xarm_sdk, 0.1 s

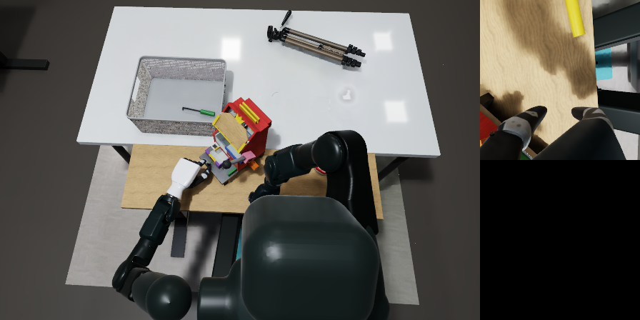R 330 -18 91, 24 -7 -97, -96 15 -25, 27, tips -30 57 214, -22 101 208, -28 67 143, -46 80 131, -69 90 130. L 449 186 66, 54 -72 -43, 75 19 63, 0, tips 11 84 215, 3 107 212, 16 73 152, 34 84 140, 58 94 142. Camera 22 49 1137, 39 3 -92, 3 -100 -1
right.set_servo_cartesian([330.3, -17.7, 91.2, -165.8, -1.6, -99.3])
right.set_gripper_position(238)
right.move_thumb(-29.6, 57.2, 214.3)
right.move_index(-22.1, 100.6, 207.5)
right.move_middle(-27.9, 66.7, 143.1)
right.move_ring(-45.7, 79.9, 130.7)
right.move_little(-69.2, 89.8, 130.0)
left.set_servo_cartesian([449.1, 186.1, 66.1, 124.0, 40.1, 60.2])
left.set_gripper_position(0)
left.move_thumb(10.5, 84.2, 215.0)
left.move_index(3.2, 107.0, 211.7)
left.move_middle(15.7, 73.0, 152.5)
left.move_ring(34.1, 84.2, 140.4)
left.move_little(58.2, 94.3, 142.3)

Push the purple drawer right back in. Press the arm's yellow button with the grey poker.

right.set_servo_cartesian([324.2, -43.3, 81.8, -169.2, -9.4, -93.9])
right.set_gripper_position(305)
right.move_thumb(-29.7, 57.7, 214.3)
right.move_index(-22.2, 100.1, 207.4)
left.set_servo_cartesian([449.4, 185.6, 65.9, 123.9, 40.2, 60.4])
left.move_index(3.3, 106.7, 211.6)
left.move_little(58.1, 94.3, 142.2)
